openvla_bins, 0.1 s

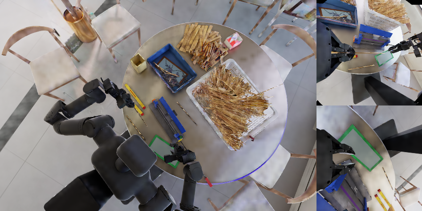R 99 305 1323, -31 0 95, -16 -99 -5, 37. L -177 -1 1234, 44 45 78, -80 60 10, 5. Camera 1450, 0 -20 -98

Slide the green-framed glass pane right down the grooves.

117 121 135 127 128 111 89 128 128 128 128 128 128 0
